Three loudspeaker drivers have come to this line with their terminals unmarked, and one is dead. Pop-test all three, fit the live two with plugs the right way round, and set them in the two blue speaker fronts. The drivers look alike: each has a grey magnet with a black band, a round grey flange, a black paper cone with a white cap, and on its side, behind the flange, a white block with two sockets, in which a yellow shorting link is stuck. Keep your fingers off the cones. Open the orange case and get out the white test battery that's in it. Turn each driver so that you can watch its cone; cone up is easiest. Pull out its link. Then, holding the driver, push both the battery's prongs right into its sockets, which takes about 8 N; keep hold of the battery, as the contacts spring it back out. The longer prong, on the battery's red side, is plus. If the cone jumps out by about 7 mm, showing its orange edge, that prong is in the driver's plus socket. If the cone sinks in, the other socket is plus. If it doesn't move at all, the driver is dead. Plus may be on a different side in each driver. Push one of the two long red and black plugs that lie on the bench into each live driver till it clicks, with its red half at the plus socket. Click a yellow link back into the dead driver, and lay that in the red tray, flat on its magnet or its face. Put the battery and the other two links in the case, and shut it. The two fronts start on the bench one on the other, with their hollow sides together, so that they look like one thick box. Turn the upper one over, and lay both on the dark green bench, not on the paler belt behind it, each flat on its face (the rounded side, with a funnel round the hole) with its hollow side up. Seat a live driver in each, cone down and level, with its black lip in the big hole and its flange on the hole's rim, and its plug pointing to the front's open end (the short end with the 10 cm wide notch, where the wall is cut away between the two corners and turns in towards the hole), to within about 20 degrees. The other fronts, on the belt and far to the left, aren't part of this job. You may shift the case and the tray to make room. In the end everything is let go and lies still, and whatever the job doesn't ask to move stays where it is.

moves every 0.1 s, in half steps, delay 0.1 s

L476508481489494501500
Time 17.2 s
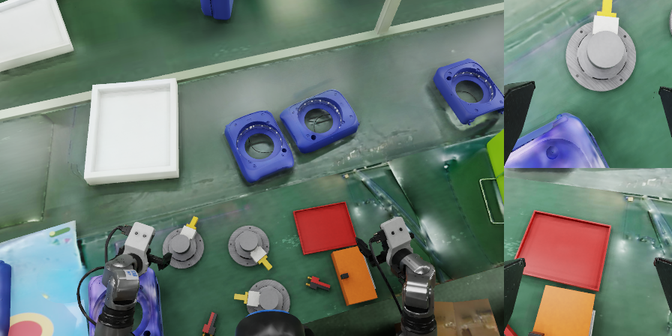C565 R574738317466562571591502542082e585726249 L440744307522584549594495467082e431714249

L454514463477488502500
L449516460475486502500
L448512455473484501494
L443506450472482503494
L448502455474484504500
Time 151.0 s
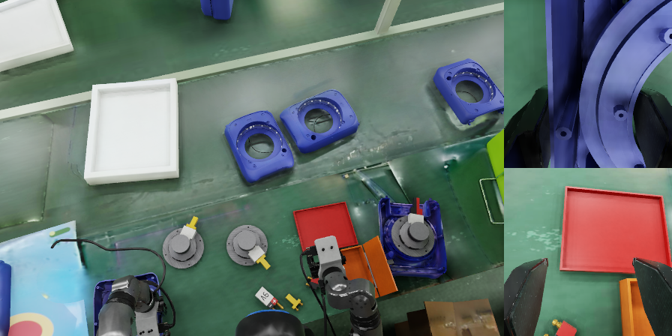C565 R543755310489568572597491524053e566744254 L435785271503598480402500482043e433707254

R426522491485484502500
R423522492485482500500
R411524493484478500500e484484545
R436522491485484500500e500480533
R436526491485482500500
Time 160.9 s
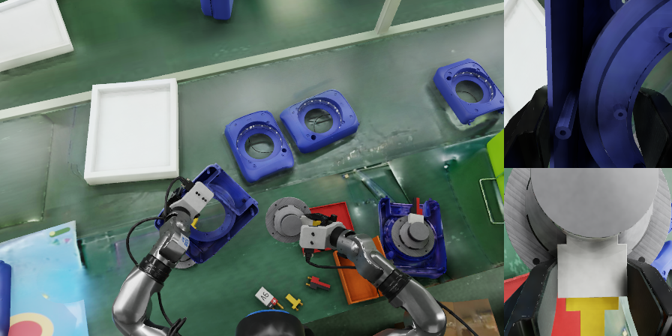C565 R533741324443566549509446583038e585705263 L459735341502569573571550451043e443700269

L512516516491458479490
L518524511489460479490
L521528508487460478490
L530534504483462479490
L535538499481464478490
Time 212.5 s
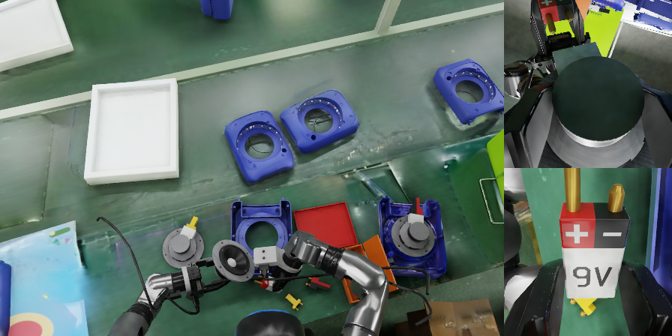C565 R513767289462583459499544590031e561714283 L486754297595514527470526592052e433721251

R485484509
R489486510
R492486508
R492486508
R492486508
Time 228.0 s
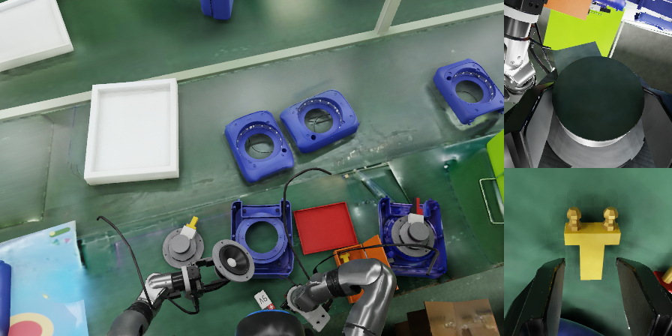C565 R526786282489599510433500426032e563708284 L486754297595514526471526592052e433719253

hold
R498500499500500500468
R498500499500500500468
R498500499500500500483
R499500498500498500487
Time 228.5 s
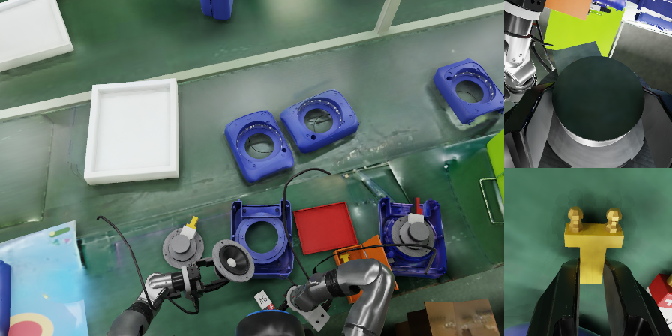C565 R526786283489599511432500426013e563708284 L486754297595514526471526592052e433719253

R499500498500500500488
R498500499500500500488
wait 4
R498476499500504500490
R500452500498508499490
R499452498492522498490
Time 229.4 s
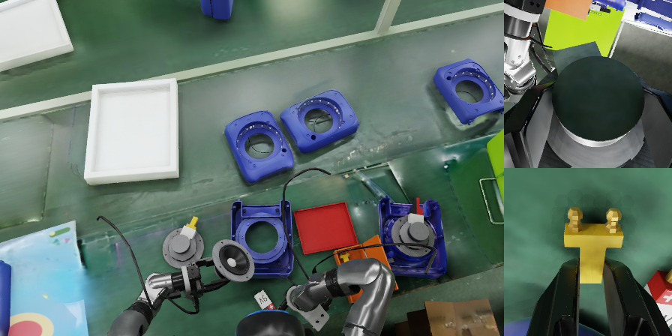C565 R526783283489599512431501428013e563707284 L486754297595514526471526592052e433719253

R500468494485534496490
R500480494483542495490
R499480502485546494490
R498480508485548494490
R496480507485548494490
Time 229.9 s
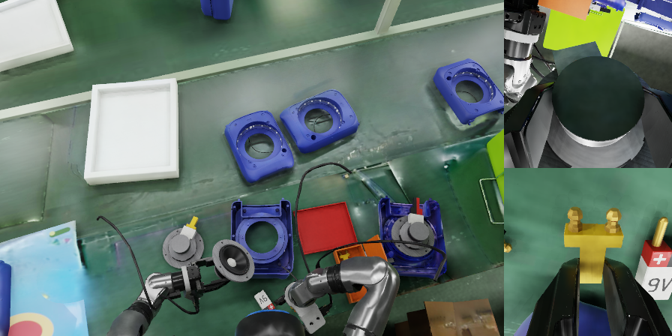C565 R526778282495600504415497447013e564703284 L486754297595514526471526592052e433719253

R494480507485546496490
R492480508486546496490
R491482510486546496490
R491482510486548496490
R491482510485546496490
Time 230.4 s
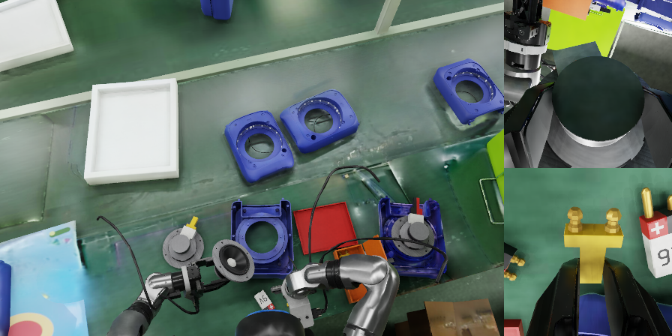C565 R525775283499600493402497482013e563702284 L486754297595514526471526592052e433719253

R489480510485546496490
R487482511486546496490
R487482511486546496490
R486482513486546496490
R486482513485548496490
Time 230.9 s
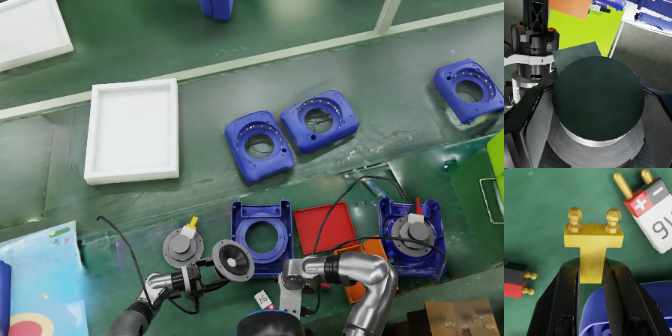C565 R523773284499598483401501512013e562702284 L486754297595514526471526592052e433719253

R484482512485548496490
R484482512486548496490
R485484510486546496490
R483484510486546496490
R482484512485546496490
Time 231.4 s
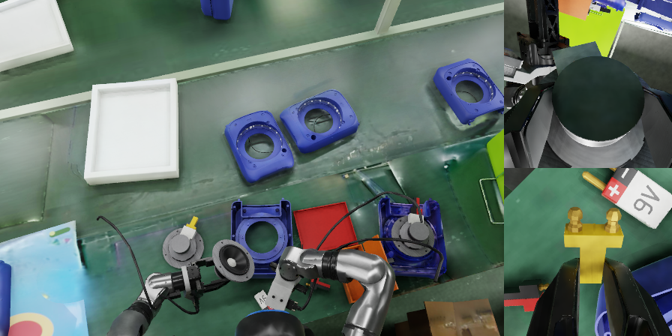C565 R521770286496596472412510547013e561703285 L486754297595514526471526592052e433719253

R482484512485548496490
R482484514486548498490
R482484514486548498490
R480484513486548498490
R480484513484548498490
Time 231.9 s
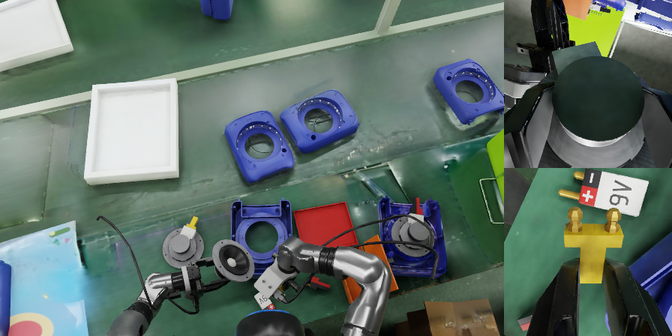C565 R518768287489593464433520572013e559704286 L486754297595514526471526592052e433719253

R480484513486546496490
R480482513486546496490
R478482513486546498490
R477482515486548498490
R478482513486548498490
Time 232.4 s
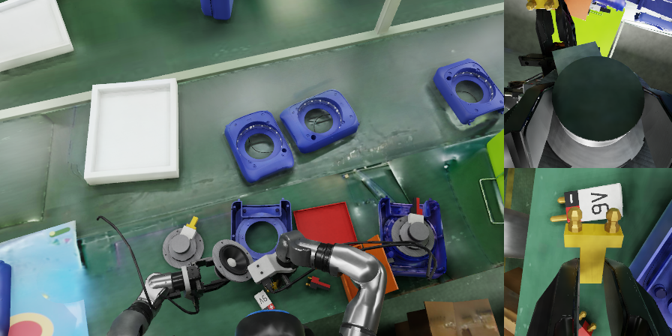C565 R515766289480589459461532587013e558705286 L486754297595514526471526592052e433719253

R478482513486548498490
R478482513486548498490
R478482513486548498490
R478482513492536500490
R479482511496522501490
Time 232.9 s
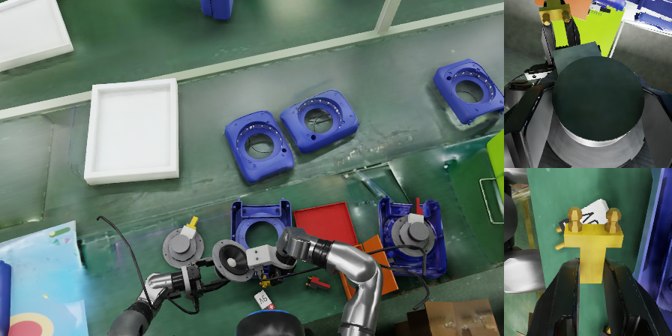C565 R512765290471586458490541591013e556705287 L486754297595514526471526592052e433719253

R479482511498512501490
R478480513499510504490
R477478515499510504490e491502502
R480480513501510504490
R486484513501508502490
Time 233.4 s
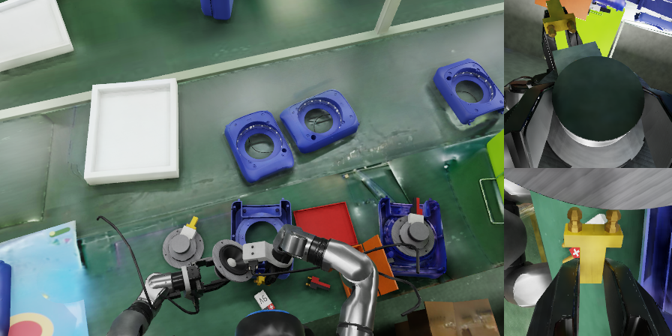C565 R508762290468584457499546589013e554706287 L486754297595514526471526592052e433719253

R493490513503504503490
R495492511
R495490511
R494490509
R494490509
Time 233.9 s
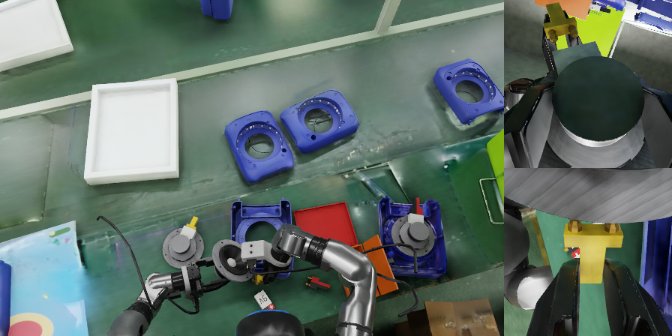C565 R508762291467584457500546589013e553706287 L486754297595514526471526592052e433719253

R496492509
R498494508
R499496504
hold
hold
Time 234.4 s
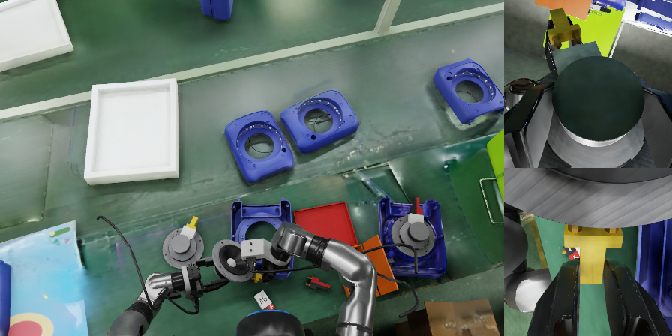C565 R507761292466584458500544590013e553706287 L486754297595514526471526592052e433719253

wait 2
R495498503
R490496506499502498490
R490498506
R496500501
hold
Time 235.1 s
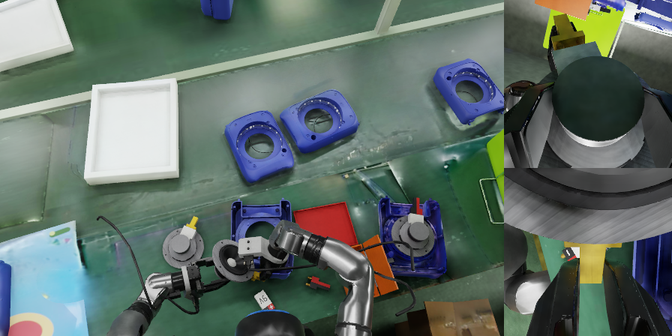C565 R506760293466584459501544590013e552706288 L486754297595514526471526592052e433719253

hold
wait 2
R496500501
R489496503
R484492504499500502490 L503502497
R484490504499500504490 L505504495498502499490
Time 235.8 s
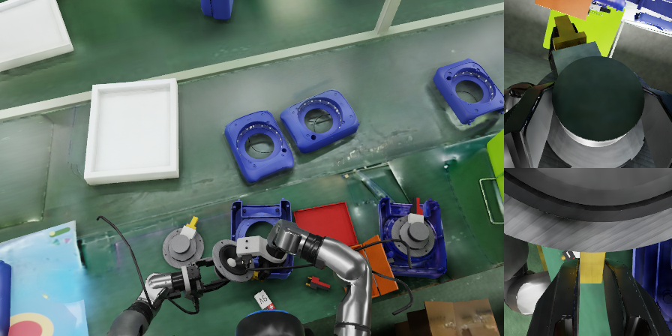C565 R504760293466584458501545589013e550705288 L485754297595514527470526592052e433719252

R482488504500498506490 L508506492
R479486503500496506490 L509506488496506499490
R481486503502496507490 L509506488496506499490
R483490502502496507490 L509506488496506499490
R487492503502498507490 L509506490496506499490
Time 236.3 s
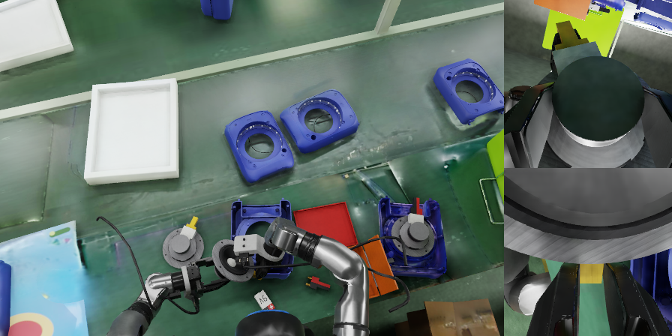C565 R503759294467584458501545589013e548705288 L486754297595514527470526592052e433719252

R491496502 L506504493498504499490
R496498501501498504490 L503502497498502499490
R502502501499500502490 L502500501500500500490
R502502501 L500500500
L500500500
hold
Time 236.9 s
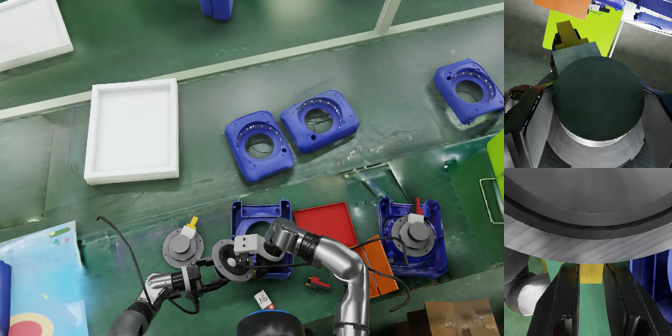C565 R503759294466584458501545589013e549705288 L486754297595514527470526592052e433719253

hold
hold
hold
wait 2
R502502501501500498521
R502502501501500498521
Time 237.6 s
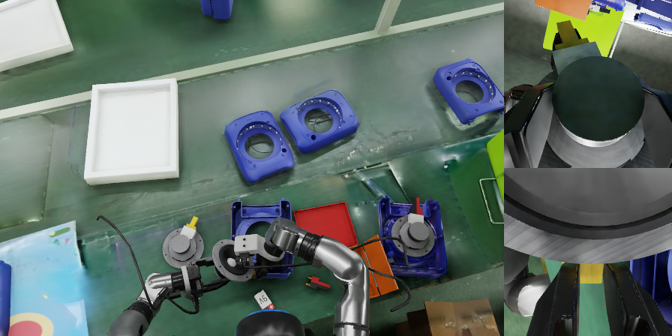C565 R503759294465584458501545589015e549705288 L485754297595514526471526592052e433719253

R502500501501500498515
hold
hold
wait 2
R509474513504500501500
R519450524506498502500
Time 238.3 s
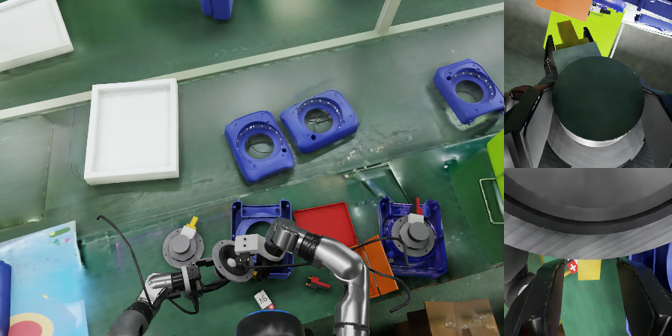C565 R504758295466584459501544590032e550704288 L485754297595515526471526592052e433719253

R516456519
R510476511515496504500
R506488510531496508500
R501486511540494513500 L505494512487490494490
R497486505540492513500 L508490523473482491490
